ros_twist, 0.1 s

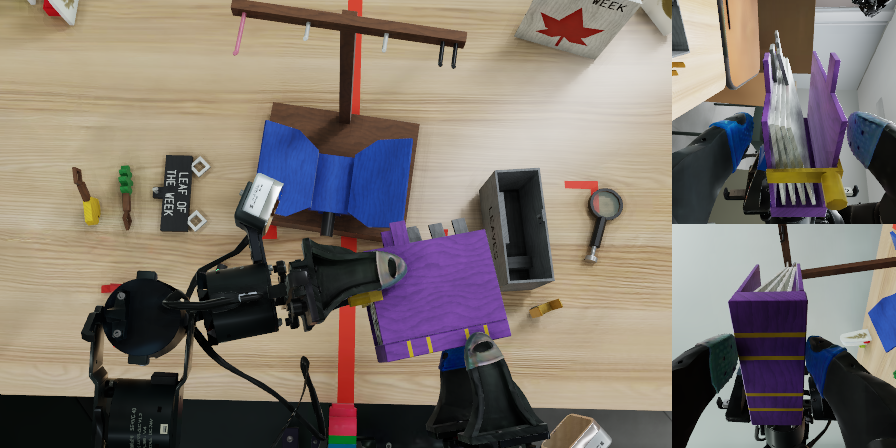R 156 -101 273, 99 15 4, 2 16 -99, 40. L 209 -35 280, 22 -97 -12, 1 -12 99, 61. Camera 132 7 822, 22 0 -98, 1 -100 0

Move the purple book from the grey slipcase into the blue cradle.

right_twist: {linear: {x: 0.000, y: 0.000, z: 0.000}, angular: {x: 0.00, y: 0.00, z: 0.00}}
right_gripper: {position: 0.000}
left_twist: {linear: {x: -0.002, y: -0.009, z: 0.000}, angular: {x: 0.00, y: 0.00, z: 0.00}}
left_gripper: {position: 0.062}
